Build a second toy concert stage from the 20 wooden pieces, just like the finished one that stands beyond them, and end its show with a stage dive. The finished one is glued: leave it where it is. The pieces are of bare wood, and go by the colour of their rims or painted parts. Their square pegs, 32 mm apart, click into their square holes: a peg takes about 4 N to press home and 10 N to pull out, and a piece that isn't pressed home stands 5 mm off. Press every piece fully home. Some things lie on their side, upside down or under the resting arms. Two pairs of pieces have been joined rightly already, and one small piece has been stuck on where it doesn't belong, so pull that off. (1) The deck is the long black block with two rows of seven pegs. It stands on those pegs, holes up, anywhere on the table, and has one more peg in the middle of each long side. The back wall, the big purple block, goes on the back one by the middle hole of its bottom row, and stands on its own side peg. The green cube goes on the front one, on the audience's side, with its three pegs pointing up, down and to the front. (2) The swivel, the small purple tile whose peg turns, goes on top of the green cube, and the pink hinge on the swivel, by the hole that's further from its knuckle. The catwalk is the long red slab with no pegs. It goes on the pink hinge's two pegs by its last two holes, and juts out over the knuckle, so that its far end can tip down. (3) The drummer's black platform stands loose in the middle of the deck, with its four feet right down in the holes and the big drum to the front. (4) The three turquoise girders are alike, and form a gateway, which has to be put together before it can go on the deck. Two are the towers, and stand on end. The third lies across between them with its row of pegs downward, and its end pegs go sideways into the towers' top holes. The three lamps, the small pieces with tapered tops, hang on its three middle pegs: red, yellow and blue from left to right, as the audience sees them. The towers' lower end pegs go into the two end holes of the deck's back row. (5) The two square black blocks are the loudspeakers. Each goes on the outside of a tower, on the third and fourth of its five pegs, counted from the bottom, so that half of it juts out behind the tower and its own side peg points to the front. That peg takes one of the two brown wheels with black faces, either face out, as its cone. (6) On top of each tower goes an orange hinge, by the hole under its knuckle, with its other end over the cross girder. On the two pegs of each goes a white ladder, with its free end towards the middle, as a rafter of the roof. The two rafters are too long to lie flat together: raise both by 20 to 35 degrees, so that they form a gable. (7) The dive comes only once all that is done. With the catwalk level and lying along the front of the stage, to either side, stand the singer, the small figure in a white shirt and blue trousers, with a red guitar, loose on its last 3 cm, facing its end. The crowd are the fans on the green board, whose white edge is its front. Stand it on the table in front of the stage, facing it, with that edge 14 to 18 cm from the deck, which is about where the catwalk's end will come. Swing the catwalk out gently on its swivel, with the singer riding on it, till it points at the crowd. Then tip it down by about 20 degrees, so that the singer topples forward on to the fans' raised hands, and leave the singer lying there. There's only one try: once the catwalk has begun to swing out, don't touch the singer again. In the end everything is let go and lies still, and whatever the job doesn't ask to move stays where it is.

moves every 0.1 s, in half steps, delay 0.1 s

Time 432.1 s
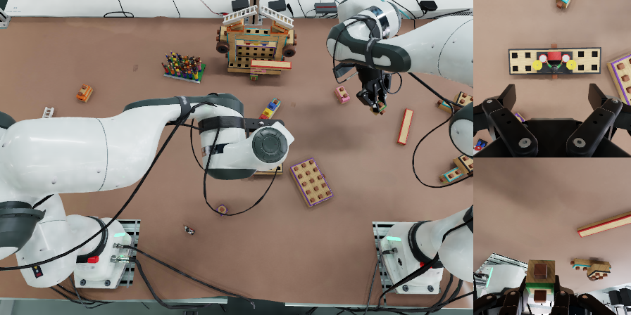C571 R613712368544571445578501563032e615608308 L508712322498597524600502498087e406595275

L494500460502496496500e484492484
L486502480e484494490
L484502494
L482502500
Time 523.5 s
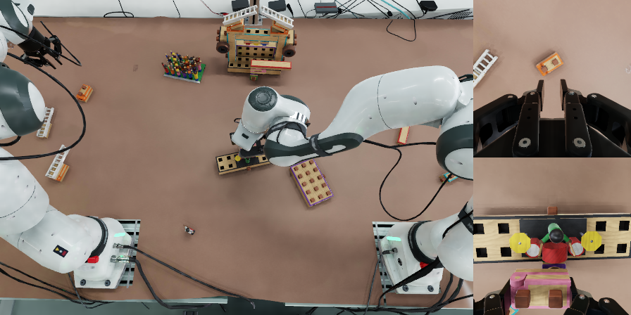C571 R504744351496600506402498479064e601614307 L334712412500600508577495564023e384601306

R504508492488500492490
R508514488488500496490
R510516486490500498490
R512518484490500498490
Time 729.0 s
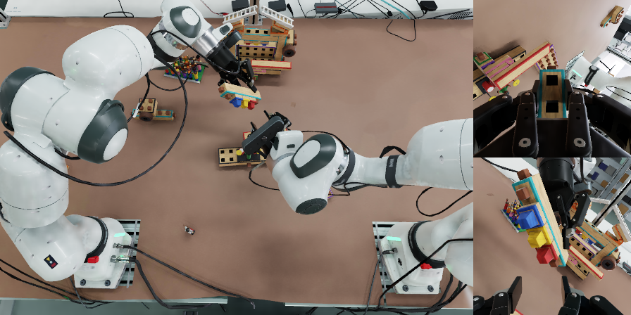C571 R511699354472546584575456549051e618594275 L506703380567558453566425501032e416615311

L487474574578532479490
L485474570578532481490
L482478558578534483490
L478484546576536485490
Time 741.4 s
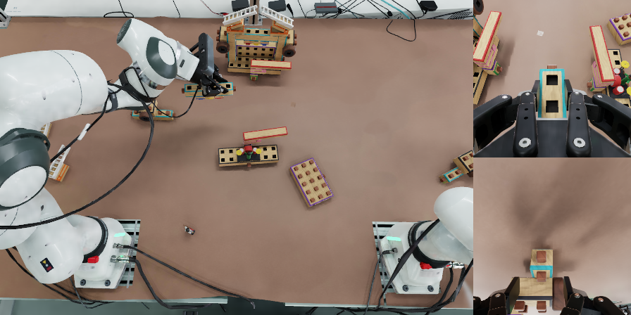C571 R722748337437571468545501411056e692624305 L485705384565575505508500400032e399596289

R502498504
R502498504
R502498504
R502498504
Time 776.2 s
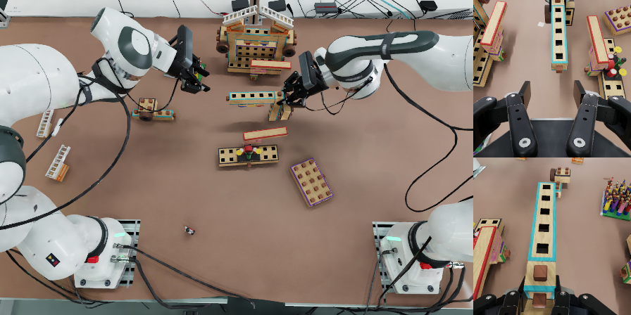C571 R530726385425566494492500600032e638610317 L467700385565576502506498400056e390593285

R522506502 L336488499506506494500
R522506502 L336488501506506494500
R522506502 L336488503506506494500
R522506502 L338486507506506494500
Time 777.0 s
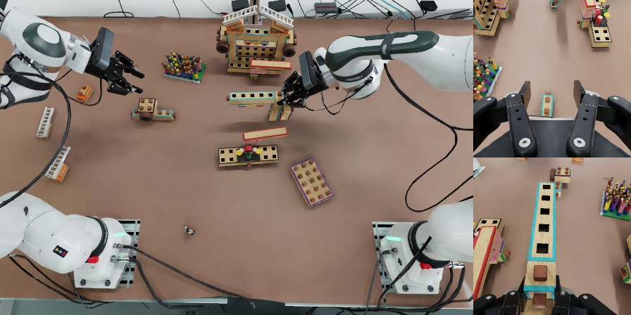C571 R530726385425566494492500600032e638610317 L414700383569573500503497400056e375592280

R522506502 L374584525508508498500
R522506502 L404630533506508500500
R520506502 L428660539504506500500
R520506502 L446672548504504500500
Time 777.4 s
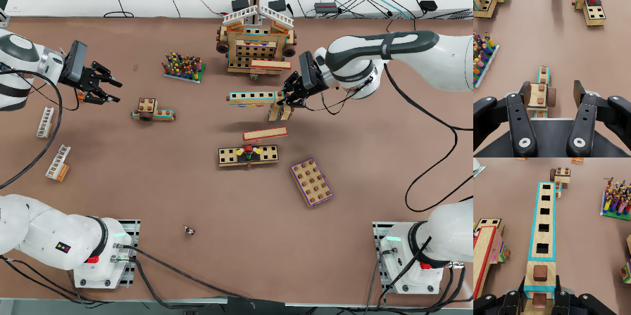C571 R530726385425566494492500600032e638610317 L394714380571570499500498400056e376595290

R520506502 L450676552506504502500
R520506502 L454660552506504502500
R520506502 L458642552508504500500
R520506502 L480608550508502500500
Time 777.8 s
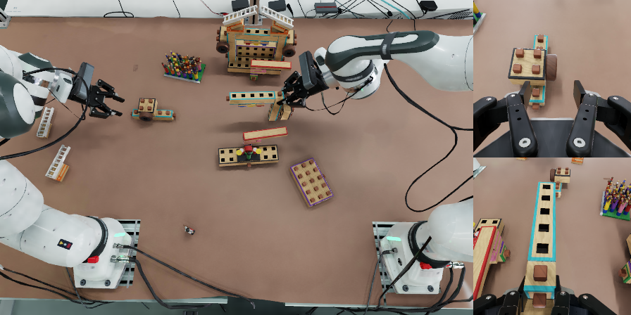C571 R530726385425566494492500600032e638610317 L388735380570571497499496400056e381602307

R520506500 L498584550510500498500
R520506500 L506548548510500498500
R520506500 L506524546512500500500
R520506500 L498510544512500500500
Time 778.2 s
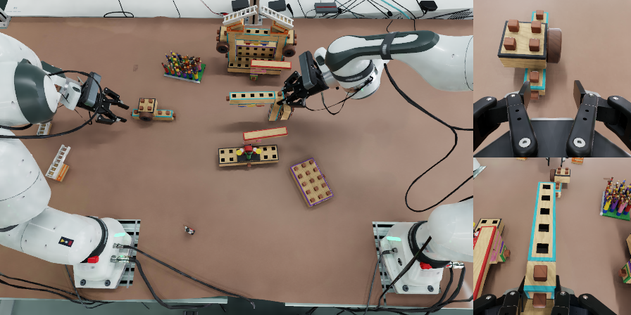C571 R530726385425566494492500600032e638610317 L388748380570571495498495400056e383609317

R520506500 L494504544512498500500
R520506500 L494504542512498500500
R520506500 L494506540512498500500
R520506502 L494508532510500500500
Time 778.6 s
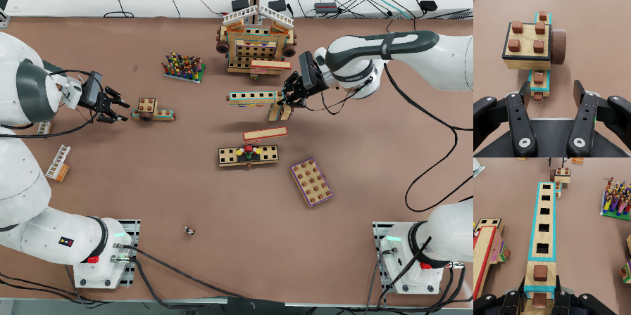C571 R530726385425566494492500600032e638610317 L388747383571570497499497400056e384610318

R520506502 L492512522506500502500
R520506500 L494512512
R520506502 L496508506
R520506502
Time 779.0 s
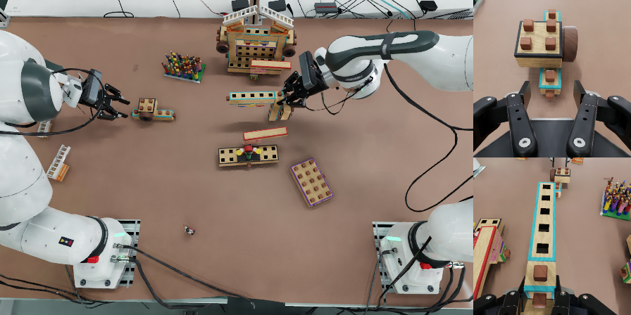C571 R530726385425566494492500600032e638610317 L387749386571571499499500400056e384611320

R520506500
R520506500 L500496498
R520506500 L502496498
R520506502 L502496498
R520506502 L502496498
R520506500 L502496498
R520506500 L502496498
R520506500 L502496498
R520506502 L502496496
R520506500 L512506496
R520506500 L522516496
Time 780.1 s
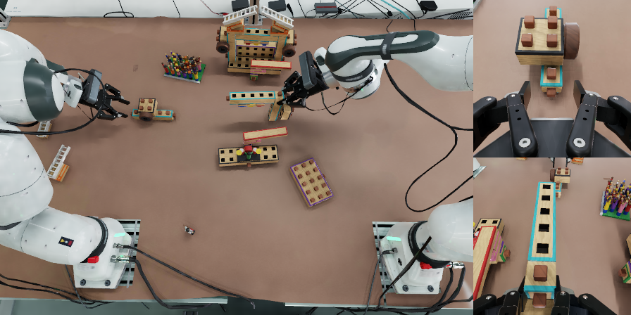C571 R530726385425566494492500600032e638610317 L387749386570571499499500400056e384612320

R520506500 L534530496500502500500
R520506500 L542542494
R520506500 L540548492
R520506500 L534550492
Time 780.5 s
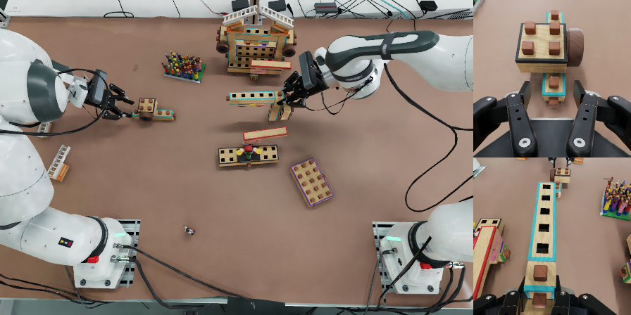C571 R530726385425566494492500600032e638610317 L393751387570571499498501400056e386612321

R520506500 L524544492498504500500e496518520
R520506500 L518536492e490516516
R520506500 L510524496
R520506500 L502514498
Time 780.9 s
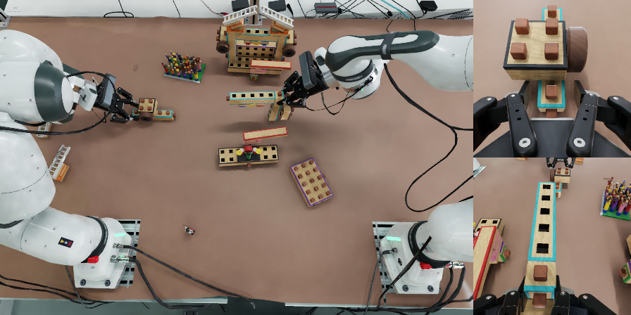C571 R530726385425566494492500600032e638610317 L397756386570572498497500400056e387614322

R520506500 L498510500
R520506500 L498510500
R520506500 L498510500
R520506500 L500510500
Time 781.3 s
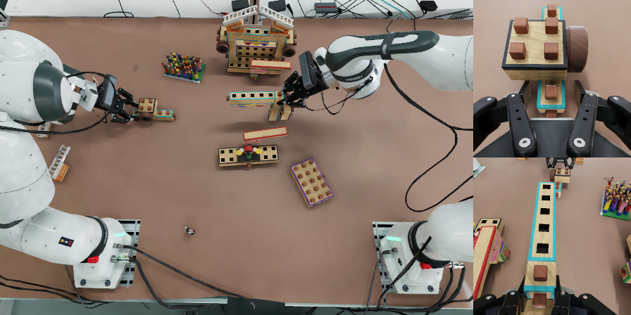C571 R530726385425566494492500600032e638610317 L396756386570571498497500400056e386614323

R520506500 L498508500
R520506500 L498508500
R520506500 L498506502
R520506500 L498504502
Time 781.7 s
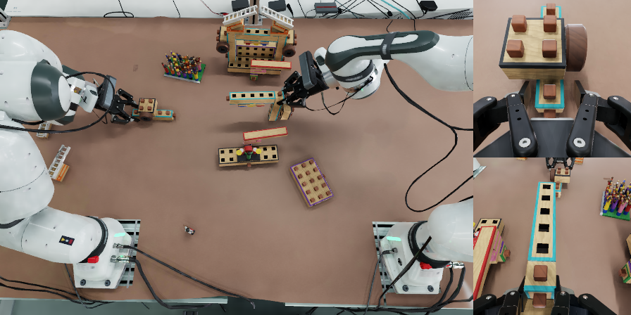C571 R530726385425566494492500600032e638610317 L396757386571571498497500400056e385615323

R520506500
R520506500
R520506500
R520506500
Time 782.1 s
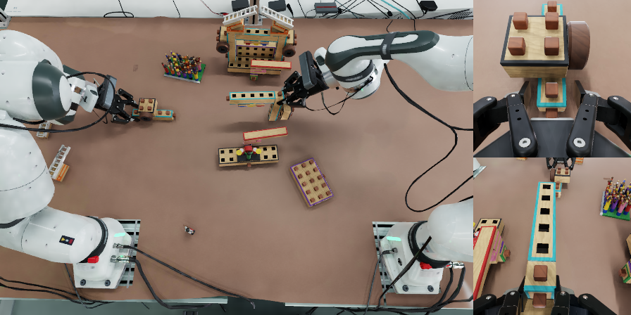C571 R530726385425566494492500600032e638610317 L396758386570571498497500400056e385615324

R520506500 L500498498500500500460
R520506500 L500498498500500500460
R520506500 L500498498500500500460
R520506500 L500498498500500500461
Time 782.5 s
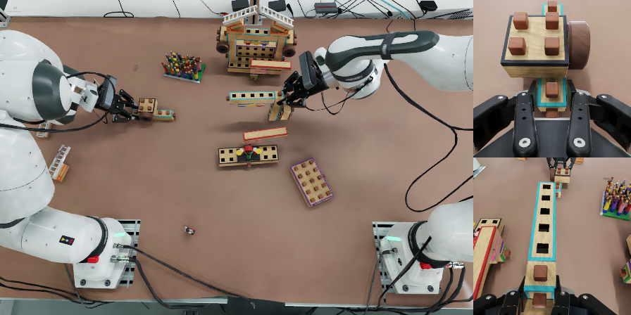C571 R530726385425566494492500600032e638610317 L396758386570571498497500400032e385615324

R520506500 L500498498500500500468
R520506500 L500498498500500500468
R520506500 L500498498500500500468
R520506500
R520506500
R520506500
R520506502
R520506502
R520506500
R520506500
R520506500
R520506500
R520506500
R520506500
R520506500
R520506500
R520506500
R520506500
R520506500
R520506500
R520506500 L504466498
R520506500 L506436498
R520506500 L520392496492492500490
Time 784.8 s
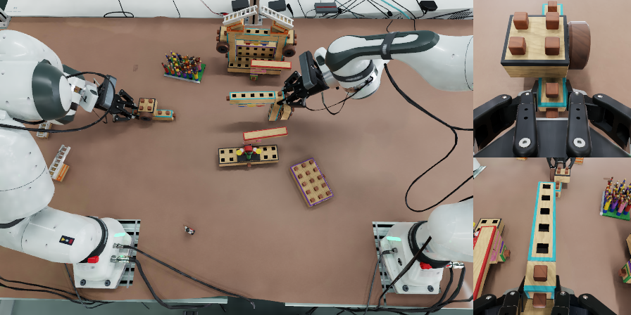C571 R530726385425566494492500600032e638610317 L396757386570571498496501400032e385614322

R520506500 L534356494482482500490
R520506500 L548356490466464500490
R520506500 L554370488452450500490
R520506500 L556400484444440500490
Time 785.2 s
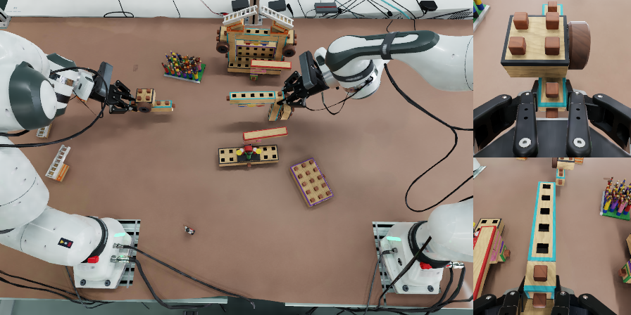C571 R530726385425566494492500600032e638610317 L400740387570572498506491401032e385606313

R520506500 L554426486440436502490
R520506500 L552448488438434504490
R520506500 L552458492438434506490
R520506500 L554466494438434506490
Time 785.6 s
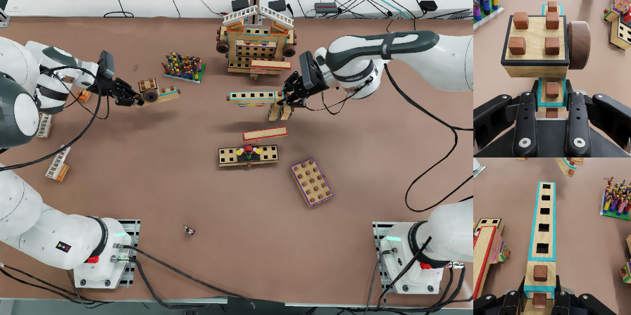C571 R530726385425566494492500600032e638610317 L409728385570571498540459418032e385599302

R520506500 L556468496438434506490
R520506500 L560472498438434506490
R520506500 L562476498440432506490
R520506500 L564478501440432504490
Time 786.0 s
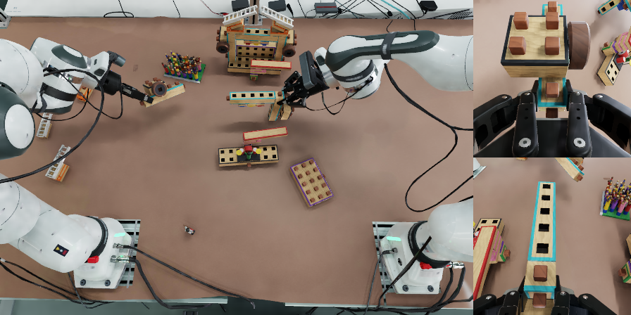C571 R530726385425566494492500600032e638610317 L418725384569572498563438453032e386597297

R520506500 L566478501442432504490
R520506500 L568478505442430502490
R520506500 L570478507442428502490
R520506500 L572476509442428502490
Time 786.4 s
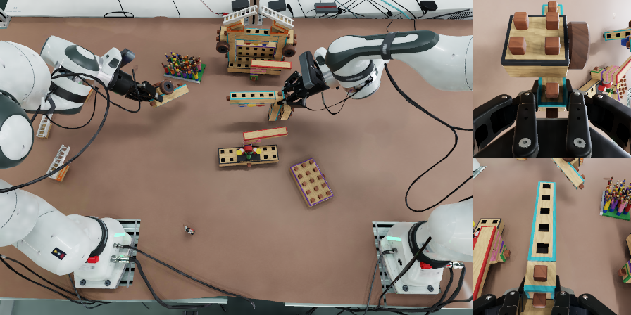C571 R530726385425566494492500600032e638610317 L426724383567574497573433491032e387596295

R520506500 L574476509444426500490
R520506500 L576476509444426500490
R520506500 L578476509444426500490
R520506500 L578476509444426498490
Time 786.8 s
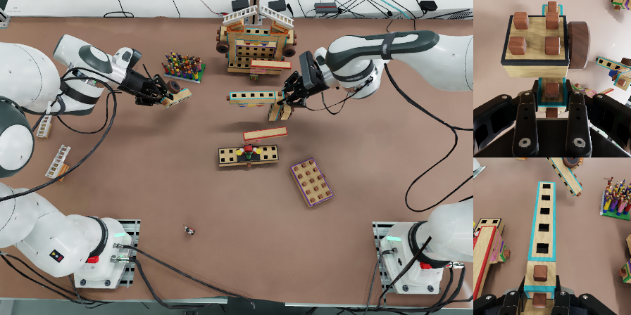C571 R530726385425566494492500600032e638610317 L437723382566575497569441542032e389596293

R520506500 L578474509444426498490
R520506500 L580474509444424498490
R520506500 L582474511444424500490
R518506500 L588472511444426498490
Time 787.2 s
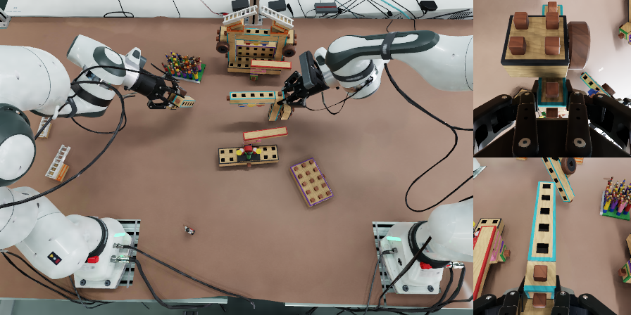C571 R530726385425566494492500600032e638610317 L446722381566575498551457575032e390595291

R518506500 L592472511444426498490
R518506500 L598472515446426498490
R518506500 L602472517446426498490
R518506500 L604480521454436498490
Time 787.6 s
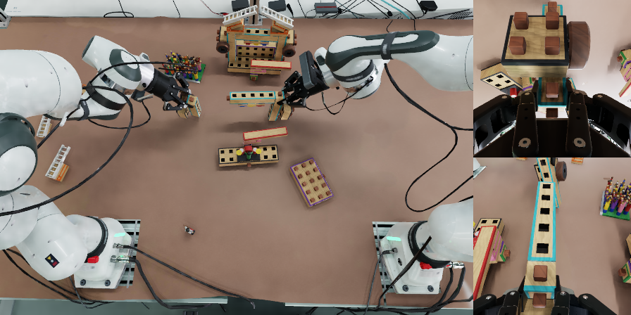C571 R530726385425566494492500600032e638610317 L459720379565576499517487598032e393595290

R518506500 L604490523462446496490
R518506500 L596510527476462496490
R518506500 L588530531486476498490
R518506500 L566532535492484498490
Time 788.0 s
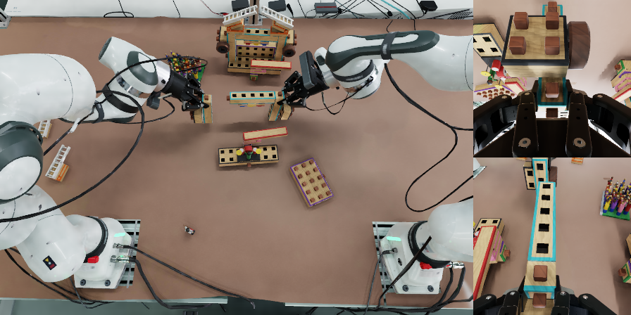C571 R530726385425566494492500600032e638610317 L469719378566576500499501600032e396596290

R518506500 L546524534496488500490
R518506500 L532512534498490498490
R518506500 L526500532498490498490
R518506500 L526494528498490496490
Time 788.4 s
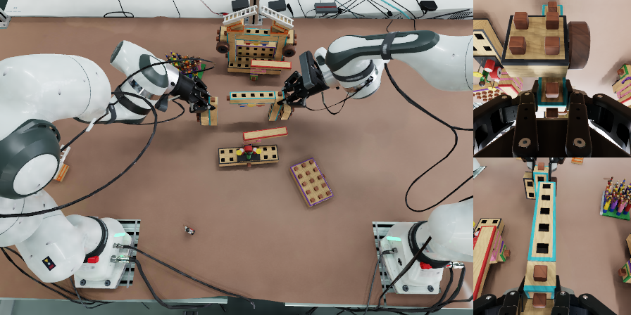C571 R530726385425566494492500600032e638610317 L473723379565576500497503600032e400598292

R518506500 L526494526498492496490
R518506500 L522498522498494498490
R518506500 L516504516
R518506500 L508506510
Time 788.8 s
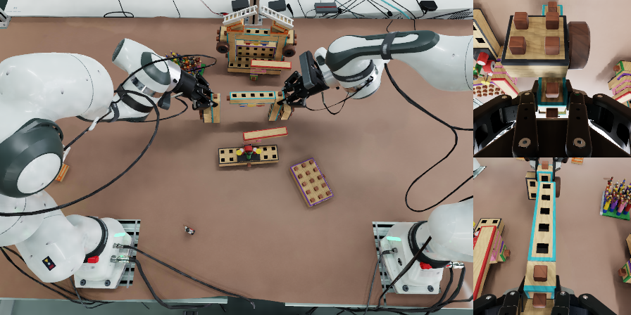C571 R530726385425566494492500600032e638610317 L476721381566575501494504600032e401598293

R518506500 L502504504
R518506500
R518506500 L496498498
R518506500 L496496498
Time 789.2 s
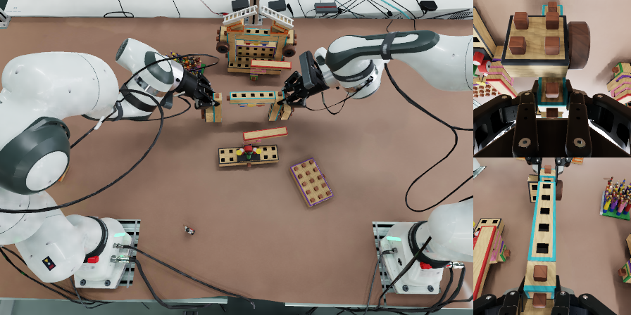C571 R530726385425566494492500600032e638610317 L477723382565576501493504600032e403599294

R518506500 L496496498
R518506500 L496496498
R518506500 L498496496
R518506500 L498496496
R518506500 L498496496
R518506500 L498496496
R518506500 L506494496
R518506500 L514494496500500500490
R518506500 L520492496498500502490
R518506500 L524492500
R518506500 L518494502
